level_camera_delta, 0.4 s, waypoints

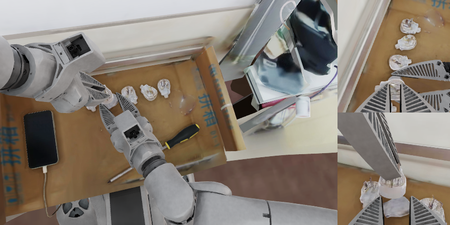R -83 558 156, -48 51 72, 83 -1 56, 44. L -96 487 160, 30 93 19, 53 0 -85, 16. Camera 588, 15 96 23, 99 -15 0

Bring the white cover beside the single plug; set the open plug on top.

R495510503500503501496 L500500500500500500496
